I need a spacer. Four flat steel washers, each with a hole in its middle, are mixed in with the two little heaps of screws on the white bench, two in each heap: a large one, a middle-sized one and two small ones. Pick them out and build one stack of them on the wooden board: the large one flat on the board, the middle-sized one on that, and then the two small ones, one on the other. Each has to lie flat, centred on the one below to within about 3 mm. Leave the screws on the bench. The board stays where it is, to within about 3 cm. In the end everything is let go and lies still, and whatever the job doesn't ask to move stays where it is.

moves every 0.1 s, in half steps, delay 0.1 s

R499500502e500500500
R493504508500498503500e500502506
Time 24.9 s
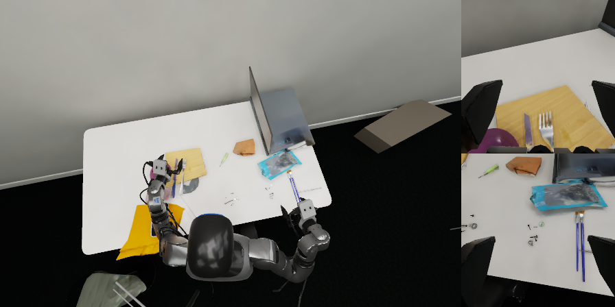C571 R556718273467557575593505537082e554715213 L435724324522532592597495478082e430729246

R485506514500494506500e501506511
R478510523502490510500e501508517
R468514531500488513500e502510523
R457516537500484516500e502512528
R446518541498482517500e501512535
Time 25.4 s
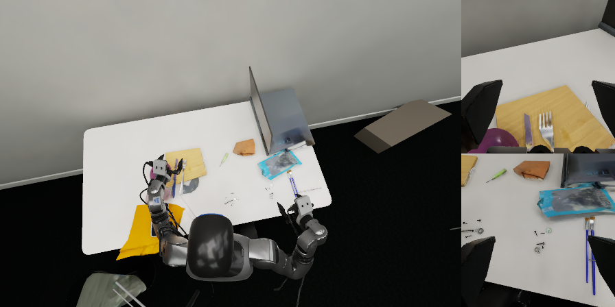C571 R551721279458554573589512543082e554717217 L435724324522532592597495478082e430729246

R437522543497478519500e500514537
R427522545497476519500e500512543
R417522545496474517500e499512547
R407522541494470516500e497510553
R398522536490466515500e496508557
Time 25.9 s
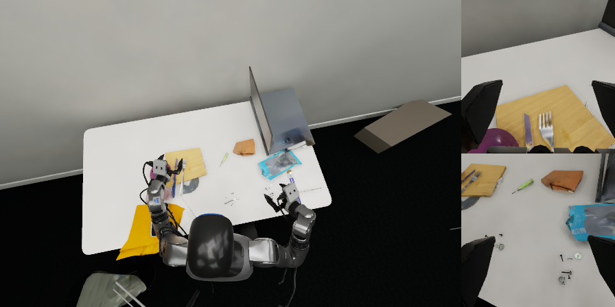C571 R536725289439548563579524557082e554720227 L435724324522532592597495478082e430729246

R392524528488464511500e496506560
R388526520486464507500e495502561
R386528510485462503500e492500562
R385528499484462500500e489496565
R389532489485460493500e488492563
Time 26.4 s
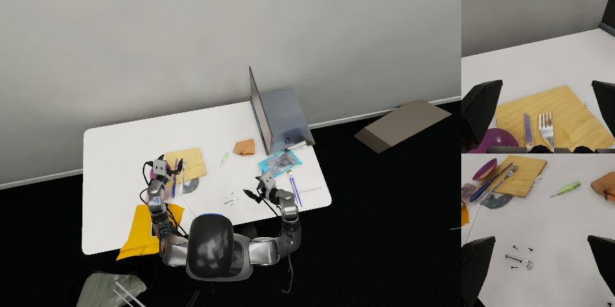C571 R512731295423550540560534572082e552720240 L435724324522532592597495478082e430729246

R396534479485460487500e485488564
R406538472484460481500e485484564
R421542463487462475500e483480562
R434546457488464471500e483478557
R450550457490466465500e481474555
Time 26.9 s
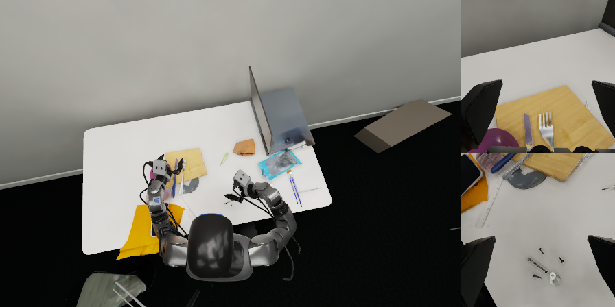C571 R494738290423562515545535583082e549717253 L435724324522532592597495478082e430729246

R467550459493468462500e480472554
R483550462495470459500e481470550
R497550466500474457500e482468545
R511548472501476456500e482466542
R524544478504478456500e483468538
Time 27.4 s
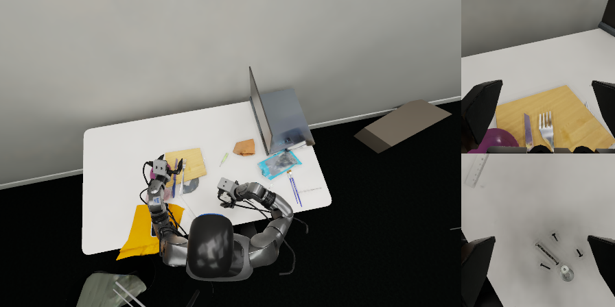C571 R490751282448585497534524591082e545711264 L435724324522532592597495478082e430729246

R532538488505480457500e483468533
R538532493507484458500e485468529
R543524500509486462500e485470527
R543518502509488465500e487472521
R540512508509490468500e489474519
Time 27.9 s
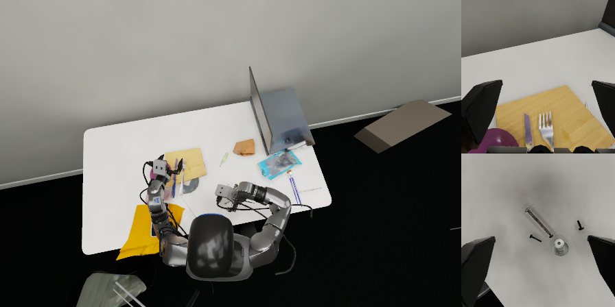C571 R498758280477597496528511595082e542705270 L435724324522532592597495478082e430729246

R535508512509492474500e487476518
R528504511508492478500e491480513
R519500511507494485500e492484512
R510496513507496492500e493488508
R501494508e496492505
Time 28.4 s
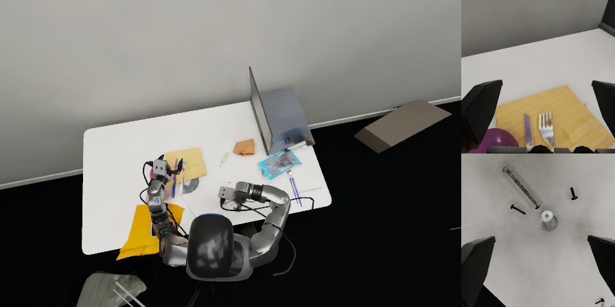C571 R505760281493600499525503597082e540702273 L435724324522532592597495478082e430729246

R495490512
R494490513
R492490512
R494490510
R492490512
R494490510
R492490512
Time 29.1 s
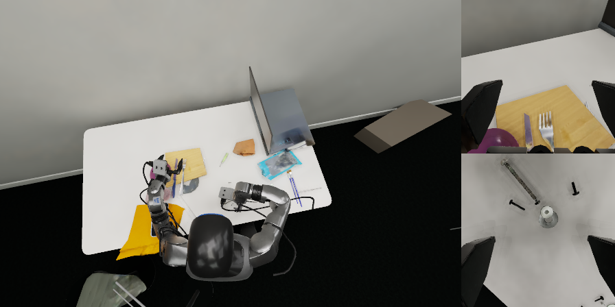C571 R506761281494600499525503597082e540701273 L435724324522532592597495478082e430729246

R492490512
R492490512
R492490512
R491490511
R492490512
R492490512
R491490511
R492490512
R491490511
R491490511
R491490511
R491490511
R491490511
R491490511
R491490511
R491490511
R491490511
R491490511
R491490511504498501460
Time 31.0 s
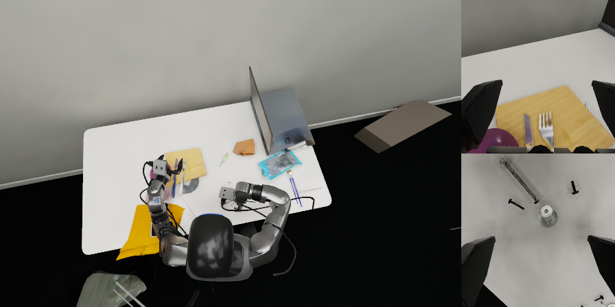C571 R506761281494600499525503597082e540701273 L435724324522532592597495478082e430729246

R491490511504498501460
R491492511504498501460
R491492511503496503475e495472512
R490492512503494503487e495466515
R489494509503494503500
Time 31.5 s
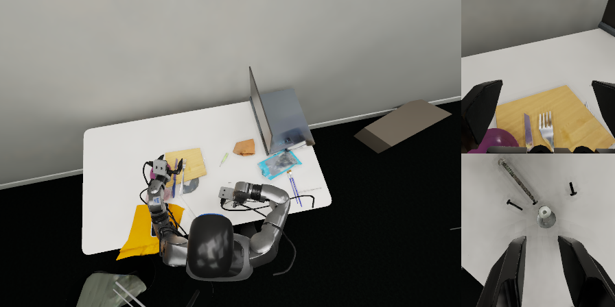C571 R505760282494600500523501597025e540700274 L435724324522532592597495478082e430729246

R489498504502494504500
R489496509503492503500
R488494514506490502500
R490492515506490502500e491476511
R488494514506488502500e491474511
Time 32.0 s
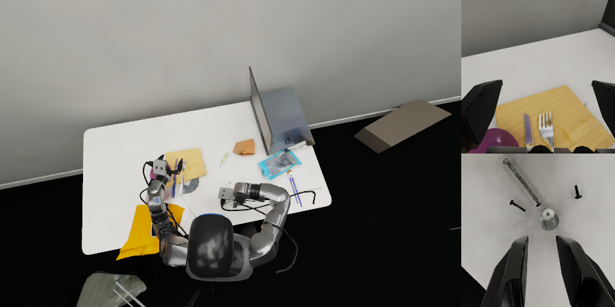C571 R505761281495600498519503598024e539697275 L435724324522532592597495478082e430729246

R487494512505488504500
R489498509503486503500
R485496511505486504500
R485494514506484502500
R485494514506486502500
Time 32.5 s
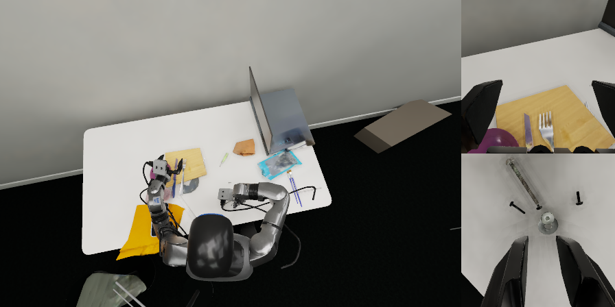C571 R505762281494600497511504599024e538695276 L435724324522532592597495478082e430729246

R487494515506486502500
R488496514505488504500
R487496515505490504500
R485498514505490504500
R487498515506494502500
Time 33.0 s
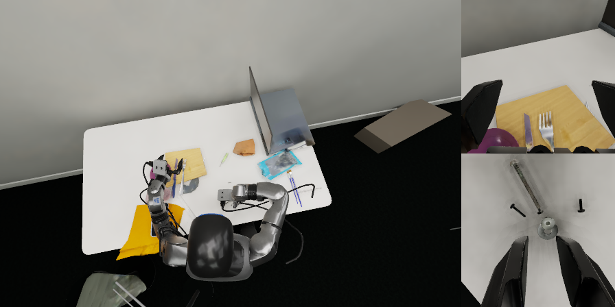C571 R504763282494600496504504600024e537695276 L435724324522532592597495478082e430729246

R487500515506496502500
R487500515506498502500
R490502512506498502500
R491500511
R491498511
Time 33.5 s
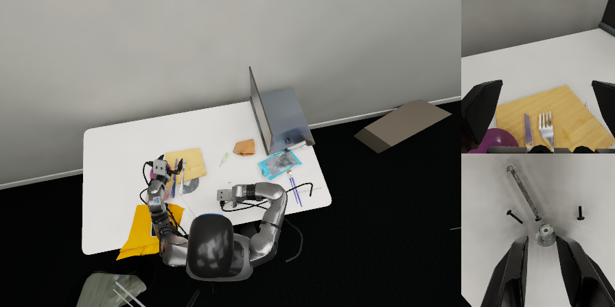C571 R503765282494600497503503600024e536695277 L435724324522532592597495478082e430729246

R492496509
R492496509
R491496508
R491496508
R491496508
R491496508
R491496508
R491496508
R488494511506498502500
R488494514509498502500
R487494512509498502500
R487494512507498504500
R489494509506498502500
